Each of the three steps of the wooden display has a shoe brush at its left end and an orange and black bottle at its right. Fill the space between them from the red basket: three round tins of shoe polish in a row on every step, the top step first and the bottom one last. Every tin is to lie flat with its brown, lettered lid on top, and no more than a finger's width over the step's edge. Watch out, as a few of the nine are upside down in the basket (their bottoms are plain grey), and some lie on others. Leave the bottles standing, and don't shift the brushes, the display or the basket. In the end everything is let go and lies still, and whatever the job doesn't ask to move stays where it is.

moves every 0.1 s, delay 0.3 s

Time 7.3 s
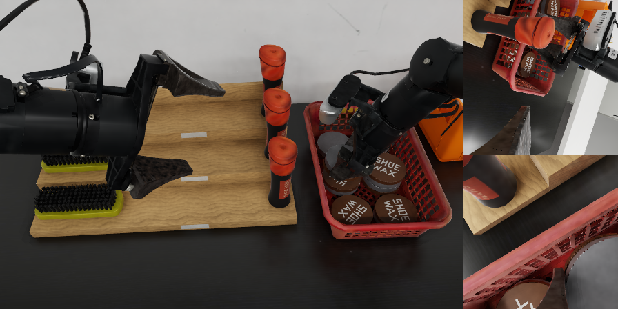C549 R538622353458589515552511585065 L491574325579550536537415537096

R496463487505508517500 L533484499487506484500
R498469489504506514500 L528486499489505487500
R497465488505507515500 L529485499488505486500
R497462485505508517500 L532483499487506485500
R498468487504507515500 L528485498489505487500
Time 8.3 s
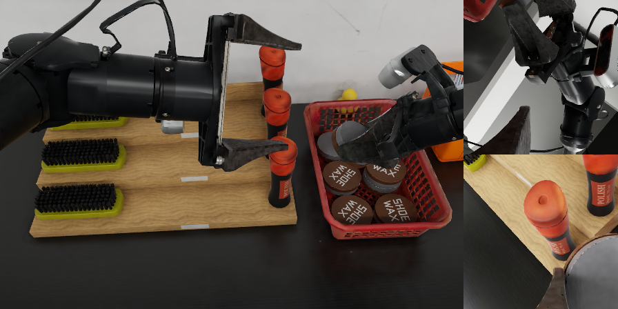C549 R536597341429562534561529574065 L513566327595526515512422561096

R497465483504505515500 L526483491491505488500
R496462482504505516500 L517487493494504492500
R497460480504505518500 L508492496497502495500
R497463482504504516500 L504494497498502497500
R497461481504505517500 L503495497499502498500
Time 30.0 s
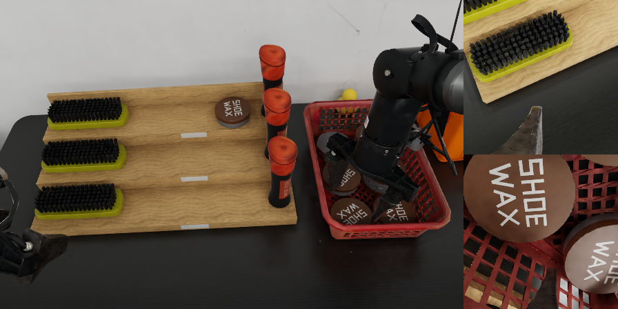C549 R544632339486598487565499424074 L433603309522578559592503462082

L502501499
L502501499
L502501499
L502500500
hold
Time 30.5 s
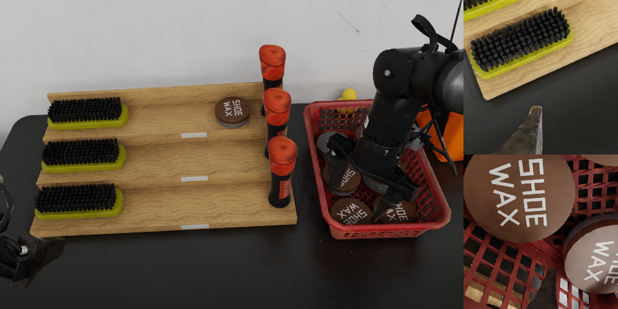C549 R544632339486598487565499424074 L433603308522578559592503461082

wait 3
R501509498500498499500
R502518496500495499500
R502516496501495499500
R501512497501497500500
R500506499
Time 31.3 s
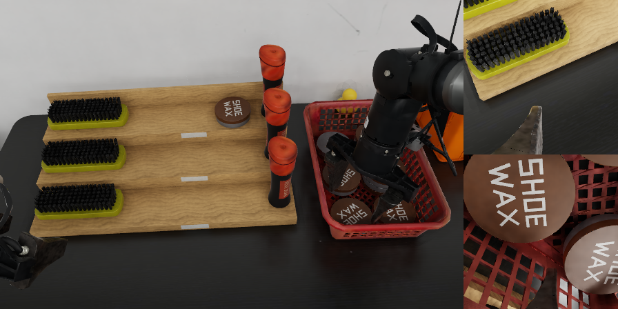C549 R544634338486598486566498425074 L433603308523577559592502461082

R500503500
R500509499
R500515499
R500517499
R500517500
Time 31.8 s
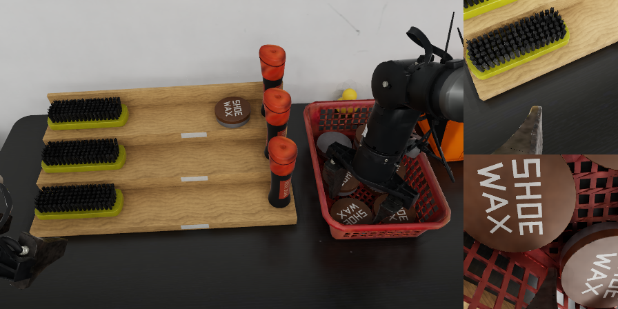C549 R544636338486598486567499426074 L433603308523577559592502461082

R500511500
R500507500
R500504500
R500503499
R500503499
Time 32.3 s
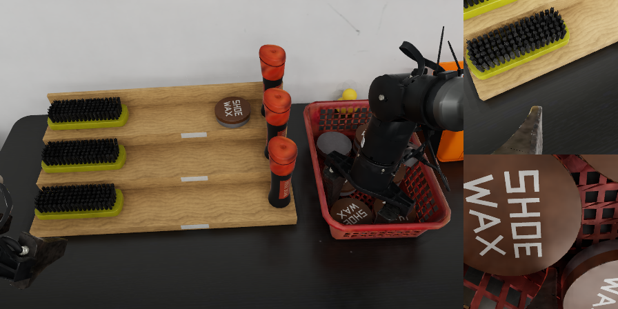C549 R544641338486598487568499426074 L433603308523577559592502461082

R500502499
R500502499500500500485
R500502499500500500485
R500501499500500500492
R500501499500499500493
R500501498499499500493
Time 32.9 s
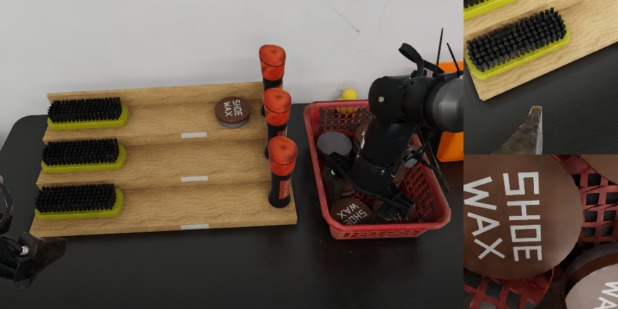C549 R544642338486598487568499426066 L433603308523577559592502461082

R500501499499500500493
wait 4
R500487500
R500473500
R498455499507501503490
R495439499514502507490
R489435495518504508504
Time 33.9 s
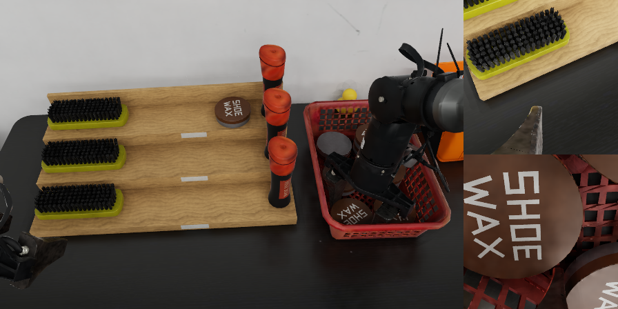C549 R544641337487598485568498427066 L433603308523577559592502461082

R484440490517505508500
R478454485513505506490
R474464481510505505490
R470476479506506504504
R469484478504506502500
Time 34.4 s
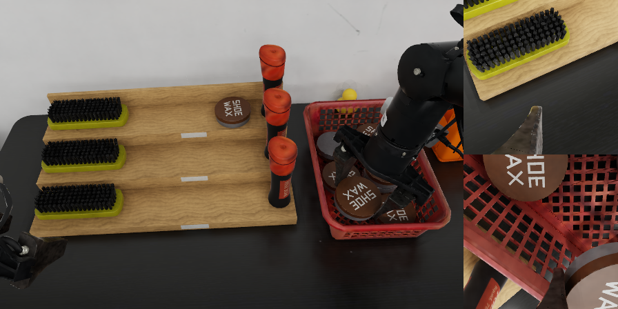C549 R541620334479598503565516426066 L433603308523577559592502461082

R469493480503507501490
R469499481501507500490
R470505484499507500504
R470510486497507499500
R471517490495508498490
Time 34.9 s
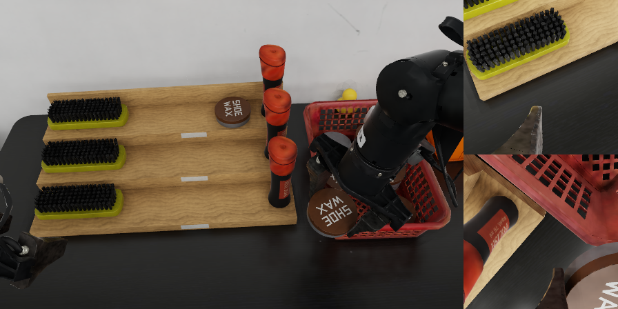C549 R528618323478597506560518422066 L433603308523577559592502461082

R472520494494508498490
R475520501495508499504
R479517504495507499500
R483514506496506500490
R487505505498504501490
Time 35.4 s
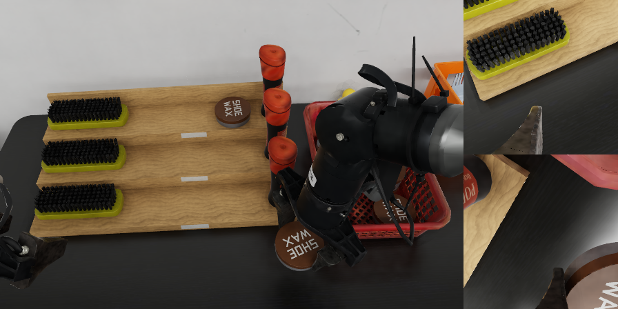C549 R518627316484599498554507416066 L433603308523577559592502461082

R490503505499503502504
R492502505500503502500
R492502505500503502490
R493502506500503502490
R493501506500503502504
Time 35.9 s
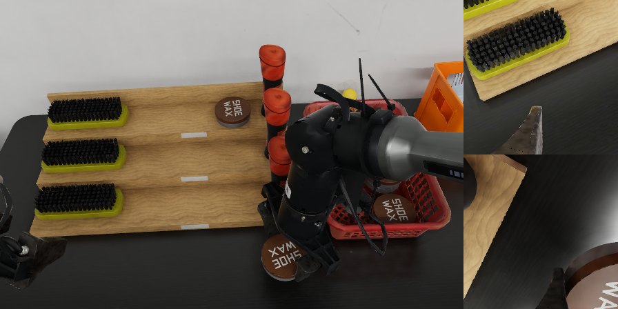C549 R515635316487599492550500413066 L433603308523577559592502461082

R493500506500503502500
R493500506500502502490
R494499506501502502490
R494496507501502502504
R495494507502502502500
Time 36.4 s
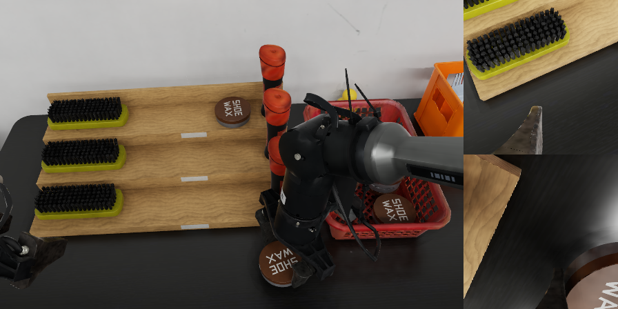C549 R514639316488599489549496413066 L433603308523577559592502461082

R495492507502502503490
R495492506502502503490
R496492506502502502504
R496492506502502502500
R497492505502501502490
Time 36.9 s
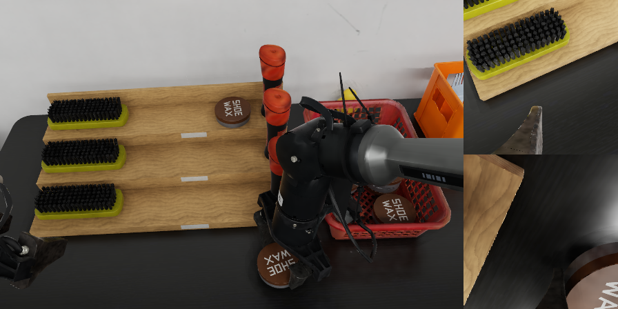C549 R514640316487599489548497412066 L433603308523577559592502461082

R498494504
R498495503501501501504
R498496502
R499497501500500501490
hold
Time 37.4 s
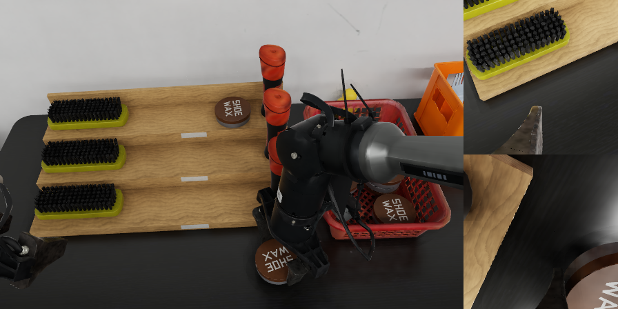C549 R513639318486599490547498412066 L433603308523577559592502461082

R500500499500500500504
hold
R501500499500499500490
hold
R501501499500499499504
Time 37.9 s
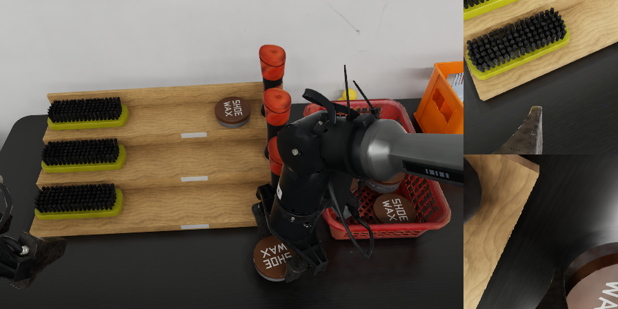C549 R513638318485598491546499411066 L433603308523577559592502461082

R501501499
R501501499500500499490
R499508499
R498514499500500500504
R499517500 L512503501
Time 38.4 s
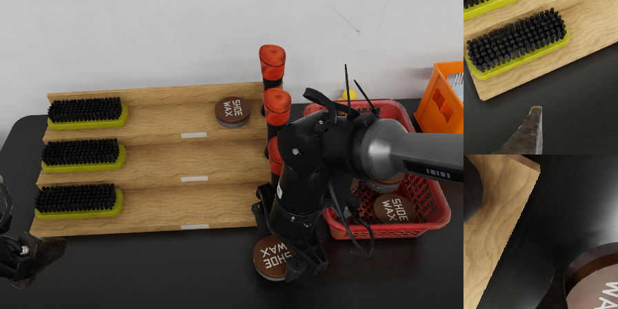C549 R513638318485598491546499411066 L433603308523577559592502461082

R500519499499500499490 L525506502
R500514498 L534509503
R501510498499499499504 L535510503
R501507497 L535509503501499501500
R501506497499499499490 L535508504502500501500
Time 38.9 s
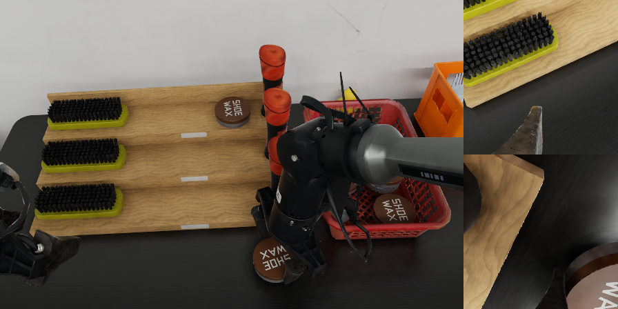C549 R512641319485598492546500411066 L440605309525578557591500459082

R501506497 L536508505
R500505498499500499504 L537510505502501501500
R500505498499500499514 L537510506
R500504498499500499510 L538511506502502501500
R501489499500500500505 L539510506502503500500
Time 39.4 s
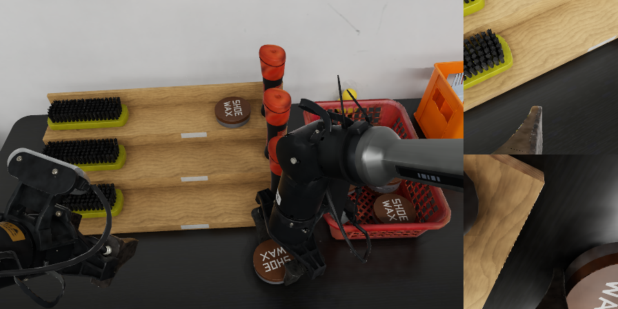C549 R513642318485598491546499411066 L457607310526578558591501458082

R501475499501500500500 L540508507502503500500
R506462499505500500500 L539504507503504499500
R512454499509501500500 L538503507503504499500
R513460500509501499500 L531502506502504499500
R521468503509501498500 L534503505502504499500
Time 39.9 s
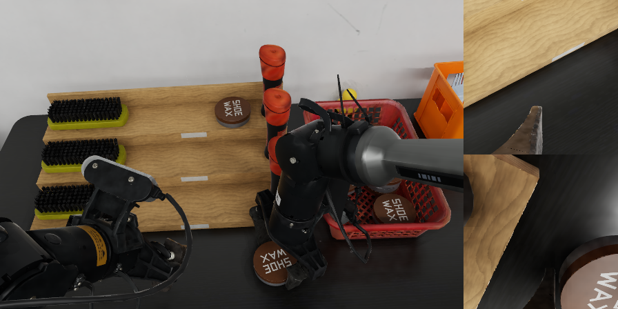C549 R513638318485599492547500412076 L472613312525580555589503455082

R527473506508500497500 L538505505502505499500
R533476512509500497500 L543506505501506499500
R536477517510500497500 L544507505501507499500
R538482521511499497500 L544507504501508499500
R538484524511498497500 L544508503501508499500
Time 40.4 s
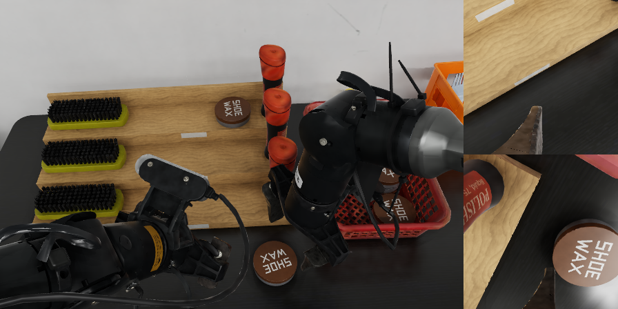C549 R519624320484599505547512413076 L485617314527580554587504451082

R537488527511498496500 L544510502501508499500
R535489530511498496500 L544511502500509499500
R534491531510497495500 L536516501500507499500
R534492531509497494500 L528521500501505499500
R534494531507497492500 L518516499501503498500
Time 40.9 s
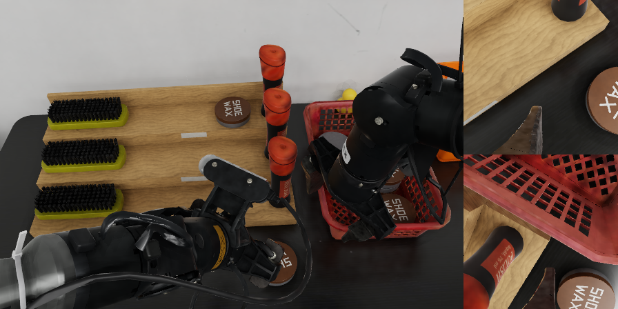C549 R534619330489598518549521416076 L502622317531581550582504443082

R533495533506497491500 L511507499501502498500
R532496535504497489500 L507500498501503498500
R532498534502497487500 L506499497501503499500
R533501533499497485500 L505499497501503499500
R533502531497498483500 L505499497
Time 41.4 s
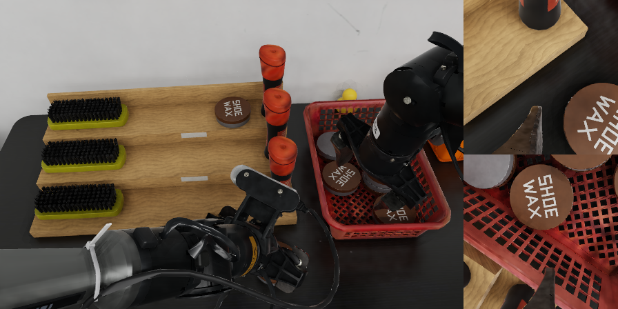C549 R545618341496597525554523419076 L506627317532581550582503442082

R524501521497499488500 L504499498
R522502518497500488500 L502500498
R520503517497501488500
R520503518497501488500
R518501514497501490500
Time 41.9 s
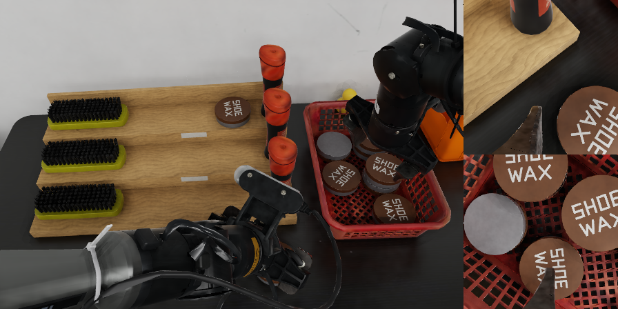C549 R555621353513596523560510421076 L508627317534580550580503440082

R514503508498501493500
R510505505499500495500
R508506504500500496500
R506506503500501497500
R506507503
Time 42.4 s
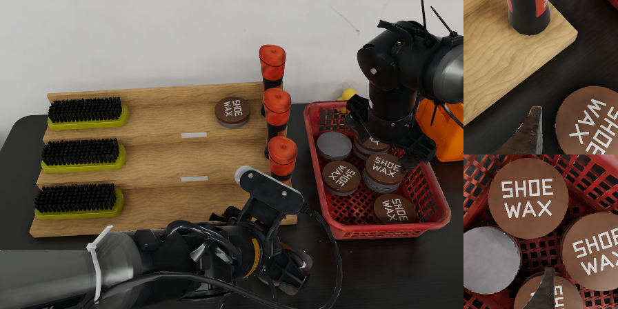C549 R558624357523595519561501421076 L508627317534580549580503440082

R506508502
R505508503500501497500
R505505503
R505502503
R504499502
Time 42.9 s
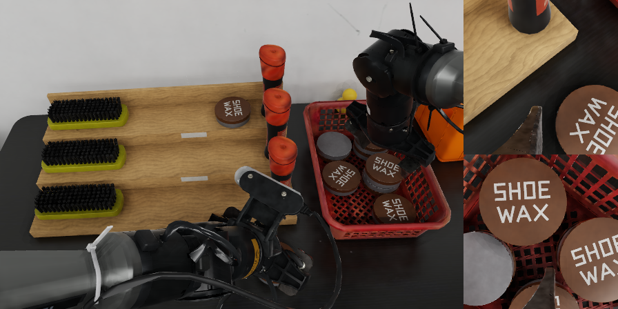C549 R559626357525595518561499421076 L508627317534580549580503440082

R503498502
R503498502
R503498502
R503498502
R501499502
hold
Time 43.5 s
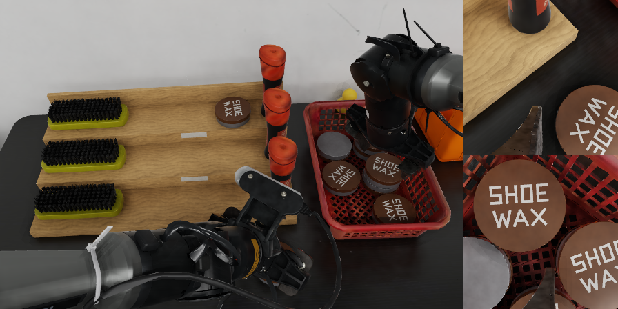C549 R560627357526595518561498421076 L508627317534580549580503440082

hold
hold
L501506500
L502512499
R501507501 L504517499
R503514500 L504520498
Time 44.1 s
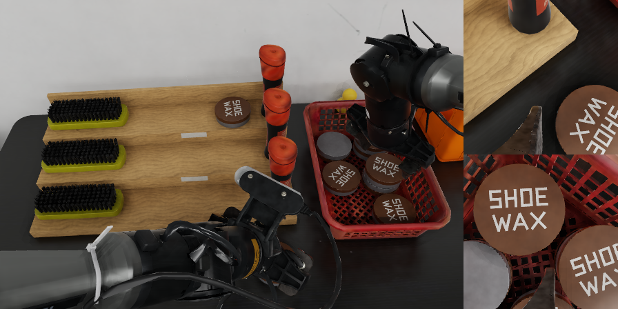C549 R560627357527595518561498420076 L508627317534580550580503440082

R503519500 L503520499
R504522498 L501519499
R503521497 L500518500
R502518497 L500517500
R502512498 L500511500
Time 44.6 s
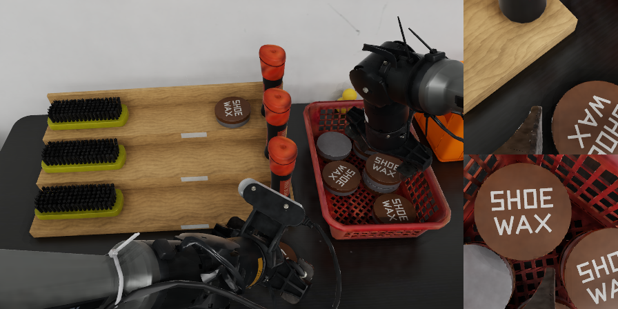C549 R560631358527594519561499420076 L509634316534580550580503440082

R502507497 L499506501
R502504497 L499503501
R502504497 L498503501
R502503497 L498503501
R502503497 L498503501
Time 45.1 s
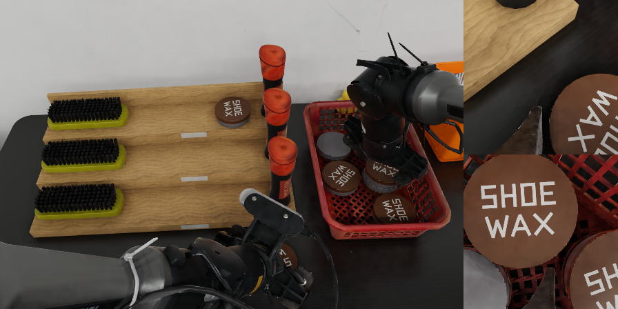C549 R561635358527594519561499420076 L509638316535580549580502440082

R502503497499500500483 L498502501
R502502498500500500483 L499501501
R501501499500500500491
R501500499500500501493
R501500499500500500493
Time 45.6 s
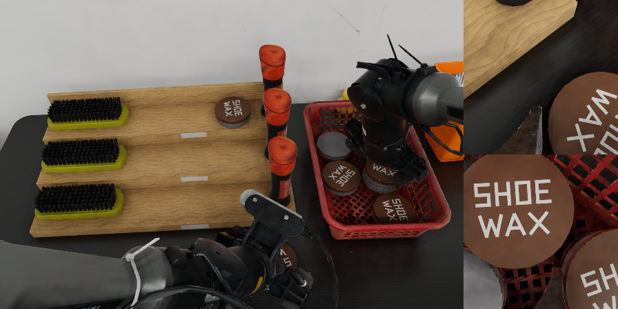C549 R561636358527594519561499420066 L509638316535580549580502440082

R501500499500500500493
L499500501500499500476
L499500501500499500476
L499500501500499500488
L500500501500499500493
